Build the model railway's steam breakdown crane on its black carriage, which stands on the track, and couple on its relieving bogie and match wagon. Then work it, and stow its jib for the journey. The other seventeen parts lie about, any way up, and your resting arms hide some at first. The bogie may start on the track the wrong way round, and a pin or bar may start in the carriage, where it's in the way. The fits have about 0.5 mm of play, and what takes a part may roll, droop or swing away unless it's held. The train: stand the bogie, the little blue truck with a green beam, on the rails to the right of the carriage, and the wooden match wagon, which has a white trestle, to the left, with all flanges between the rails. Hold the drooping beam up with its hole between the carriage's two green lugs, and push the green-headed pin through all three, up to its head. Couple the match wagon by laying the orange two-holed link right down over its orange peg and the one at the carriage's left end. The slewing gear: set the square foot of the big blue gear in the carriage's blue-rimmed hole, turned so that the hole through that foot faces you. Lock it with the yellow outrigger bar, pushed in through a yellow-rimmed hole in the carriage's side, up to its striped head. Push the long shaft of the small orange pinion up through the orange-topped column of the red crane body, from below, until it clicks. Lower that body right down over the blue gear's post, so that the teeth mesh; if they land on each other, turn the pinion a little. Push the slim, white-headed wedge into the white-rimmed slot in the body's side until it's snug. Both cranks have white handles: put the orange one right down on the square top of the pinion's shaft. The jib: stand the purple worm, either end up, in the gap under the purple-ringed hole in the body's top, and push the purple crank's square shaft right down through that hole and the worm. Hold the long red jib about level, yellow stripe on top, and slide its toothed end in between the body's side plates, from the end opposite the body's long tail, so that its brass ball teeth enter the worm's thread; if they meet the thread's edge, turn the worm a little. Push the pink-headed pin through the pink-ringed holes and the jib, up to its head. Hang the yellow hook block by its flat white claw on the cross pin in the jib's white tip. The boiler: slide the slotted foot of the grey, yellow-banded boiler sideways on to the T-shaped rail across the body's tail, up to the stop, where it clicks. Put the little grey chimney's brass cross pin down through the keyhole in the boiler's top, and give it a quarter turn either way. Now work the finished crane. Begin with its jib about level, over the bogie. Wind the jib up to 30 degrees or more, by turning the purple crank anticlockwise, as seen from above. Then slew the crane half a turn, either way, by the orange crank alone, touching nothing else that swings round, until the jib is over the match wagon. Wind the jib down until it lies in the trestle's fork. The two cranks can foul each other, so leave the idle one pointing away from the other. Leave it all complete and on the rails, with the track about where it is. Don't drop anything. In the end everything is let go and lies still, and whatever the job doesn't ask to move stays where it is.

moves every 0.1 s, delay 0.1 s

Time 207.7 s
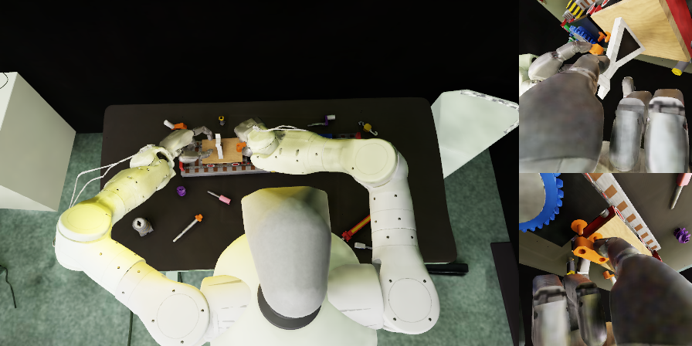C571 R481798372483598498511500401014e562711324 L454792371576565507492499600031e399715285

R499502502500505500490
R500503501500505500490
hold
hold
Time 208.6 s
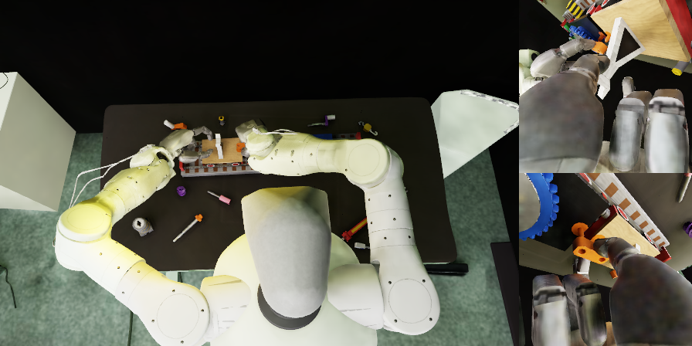C571 R481800373482598501504502400014e558709323 L454792371576565507492499600031e399715285

R500503500
R500502500
R500503500
R500503500
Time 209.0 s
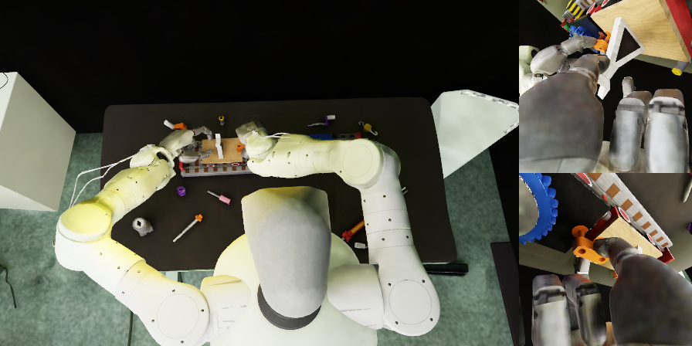C571 R481801373482598503503503400014e556707323 L454792371576565507492499600031e399715285

R500504500
R500504500
R501504500
R500500500
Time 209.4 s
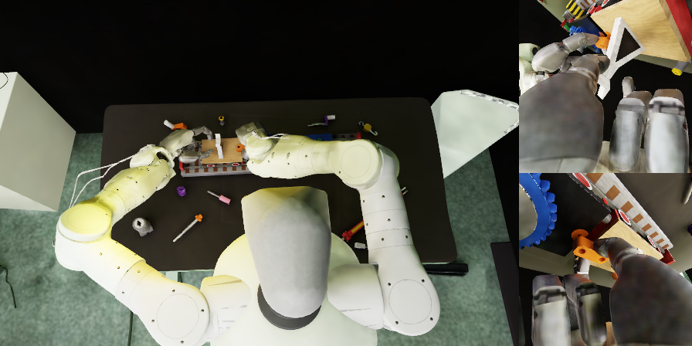C571 R481802373482598503503503400014e555708323 L454792371576565507492499600031e399715285

R500500500
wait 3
R500502500
R500503501
R501503501
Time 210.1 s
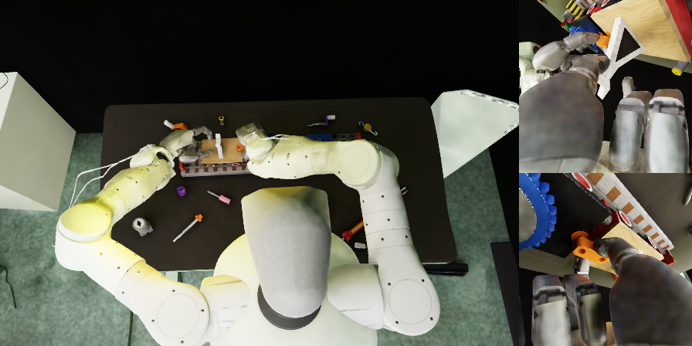C571 R481803373482598503503503400014e555709323 L454792371576565507492499600031e399715285

R501503500
R501503500
R500503501
R500503501
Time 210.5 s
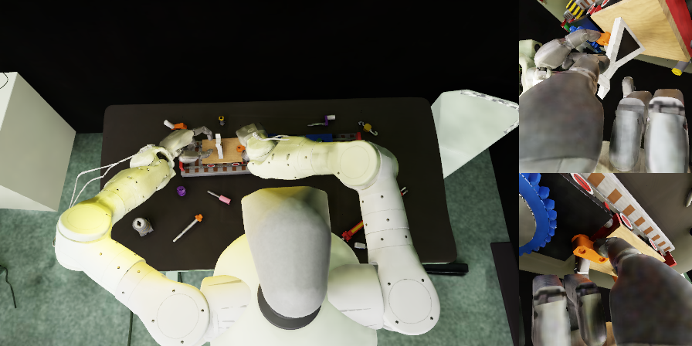C571 R481804373482598503503503400014e555709323 L454792371576565507492499600031e399715285

R500502500e496497500
R500500500
R500500500
hold
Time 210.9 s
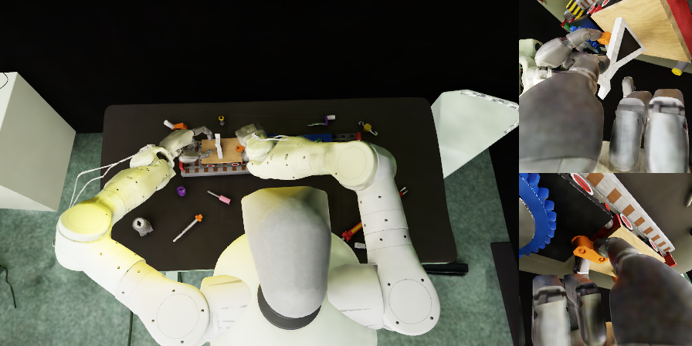C571 R480804373482598503503504400014e554709323 L454792371576565507492499600031e399715285

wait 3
R501500500500500500514
hold
R500500500500500500496
R500500500500500500489
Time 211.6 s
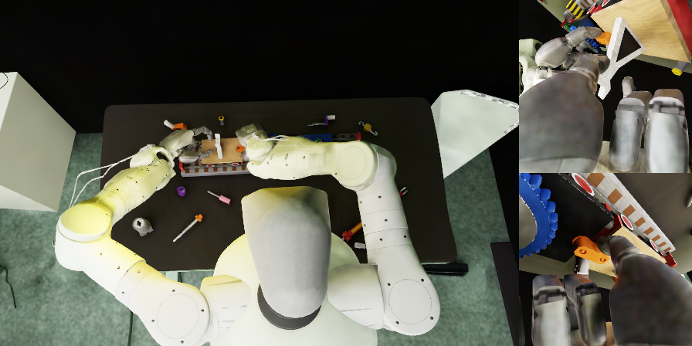C571 R481804373482598503503504400017e554709323 L454792371576565507492499600031e399715285

hold
hold
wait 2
R500500500500500500510
R500500500500500500510
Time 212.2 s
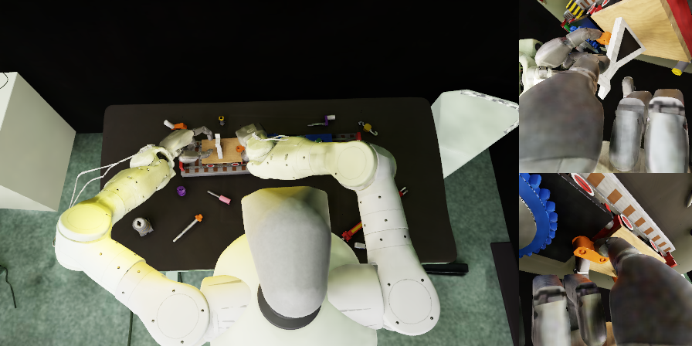C571 R481804373482598503503504400016e554709323 L454792371576565507492499600031e399715285

R502499500500500500514
R503499499500500500511
R502494499500500500506
R502490500
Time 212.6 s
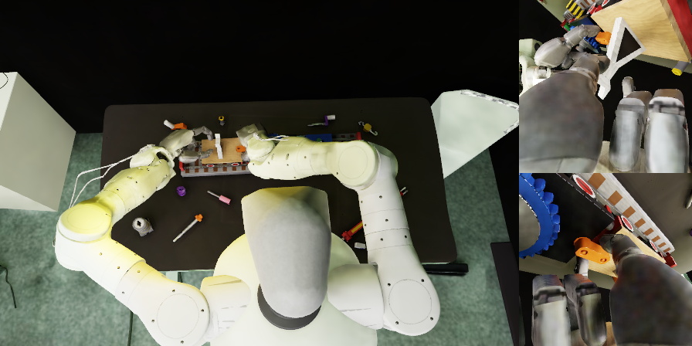C571 R481803372482598503503504400029e555707323 L454792371576565507492499600031e399715285

R502484500
R503480500
R502487500e499485499
R501497500e496492499
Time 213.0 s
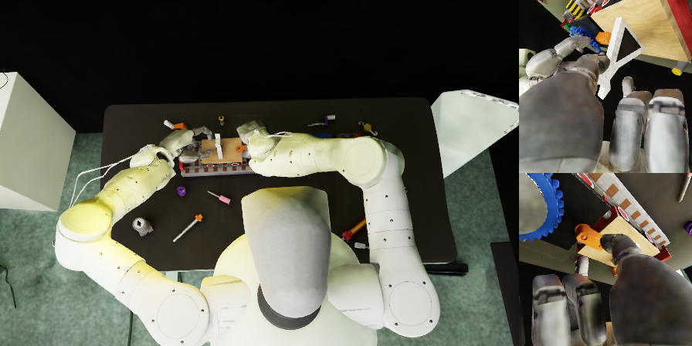C571 R483797373482598503502503400029e557703323 L454792371576565507492499600031e399715285

hold
hold
hold
R502496497499500503500 L498499498499498501500
R505492494499501505500 L497498495497497501500
